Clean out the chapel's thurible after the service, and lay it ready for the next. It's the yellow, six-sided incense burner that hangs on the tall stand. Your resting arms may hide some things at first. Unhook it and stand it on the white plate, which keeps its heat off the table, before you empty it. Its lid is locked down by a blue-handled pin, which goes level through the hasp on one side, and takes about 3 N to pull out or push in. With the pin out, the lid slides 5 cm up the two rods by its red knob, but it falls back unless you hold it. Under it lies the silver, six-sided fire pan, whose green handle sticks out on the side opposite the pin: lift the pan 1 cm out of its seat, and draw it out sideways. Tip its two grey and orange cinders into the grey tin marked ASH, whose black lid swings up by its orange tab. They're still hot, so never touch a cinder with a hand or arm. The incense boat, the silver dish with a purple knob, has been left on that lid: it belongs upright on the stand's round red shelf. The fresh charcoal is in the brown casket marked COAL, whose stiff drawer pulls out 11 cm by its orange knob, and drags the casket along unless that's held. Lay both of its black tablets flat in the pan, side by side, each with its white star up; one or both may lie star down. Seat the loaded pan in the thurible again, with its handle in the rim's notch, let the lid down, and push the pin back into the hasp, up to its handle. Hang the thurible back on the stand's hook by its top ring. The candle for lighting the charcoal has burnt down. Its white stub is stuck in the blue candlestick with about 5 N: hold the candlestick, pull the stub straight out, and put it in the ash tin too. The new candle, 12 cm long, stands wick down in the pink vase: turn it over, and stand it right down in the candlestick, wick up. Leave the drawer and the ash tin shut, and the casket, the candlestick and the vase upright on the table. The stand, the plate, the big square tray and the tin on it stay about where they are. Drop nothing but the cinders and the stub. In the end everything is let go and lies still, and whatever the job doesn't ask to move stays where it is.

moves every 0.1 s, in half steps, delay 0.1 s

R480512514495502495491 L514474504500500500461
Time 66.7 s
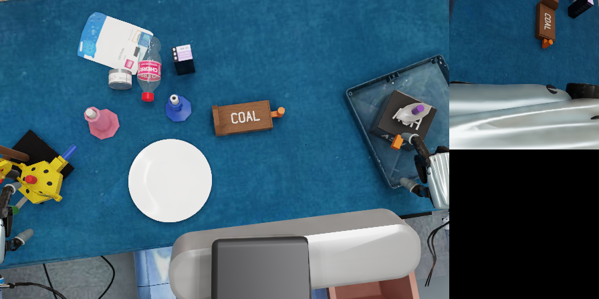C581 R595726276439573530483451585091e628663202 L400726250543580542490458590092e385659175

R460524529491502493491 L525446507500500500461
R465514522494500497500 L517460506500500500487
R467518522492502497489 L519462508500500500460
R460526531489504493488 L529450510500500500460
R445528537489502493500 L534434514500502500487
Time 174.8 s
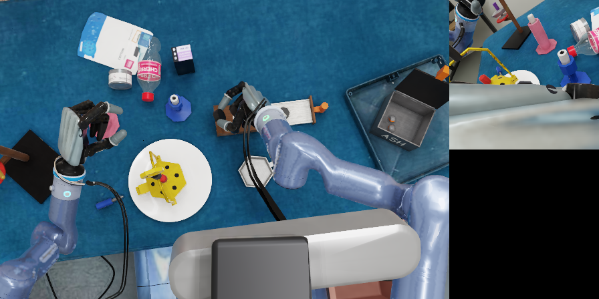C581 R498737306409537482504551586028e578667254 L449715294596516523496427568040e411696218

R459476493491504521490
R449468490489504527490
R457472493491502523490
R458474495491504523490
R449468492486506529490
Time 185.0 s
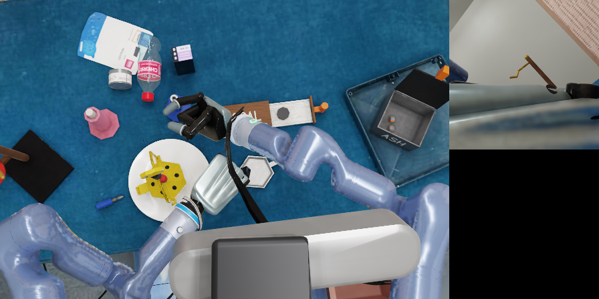C581 R474720299405470492473566570039e582681250 L505740267519598503572484568029e429670244

L526540503499502508490
L523540511497502506490
L527550526499502508490
L531560528499502510490
L522540515499502506490
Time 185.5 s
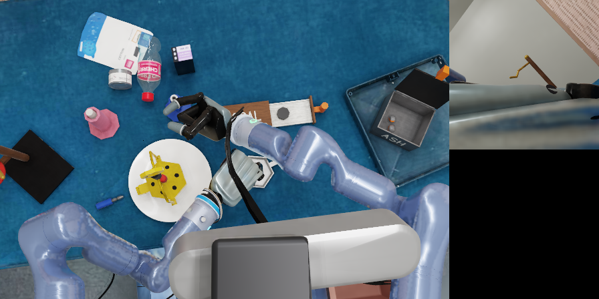C581 R474720299405470492473566570039e582681250 L511753272511599502574491567029e439676244

L520536517499502506490
L521542525499502506490
L521540525497500506490
L518534518497502506490
L514526514
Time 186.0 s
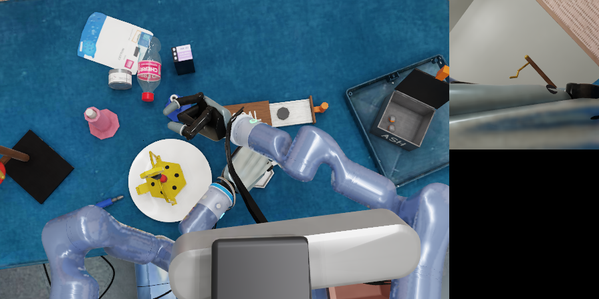C581 R474720299405470492473566570039e582681250 L516763278506600501574495567029e446680244

L511522511499500504490
L509516507
L509514505
L507512507
L507510505500502502490
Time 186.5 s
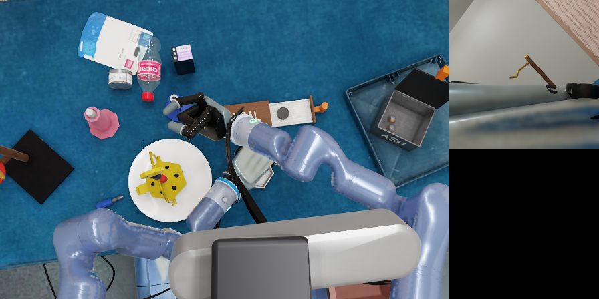C581 R474720299405470492473566570039e582681250 L518767280503600500574497567029e449682243

L507510505
L507510505
L505508505
L504502501
hold
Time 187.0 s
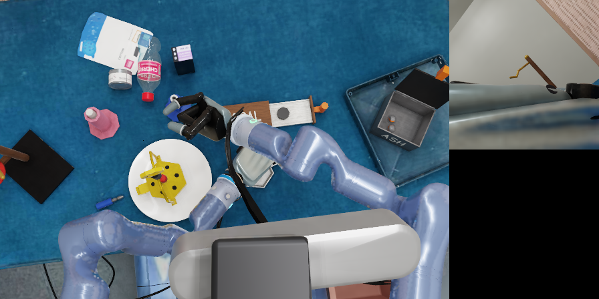C581 R474720299405470492473566570039e582681250 L519770282503600500575498566029e451684242

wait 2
L502508500
L502516500
L498520498
L499514496
L498512498
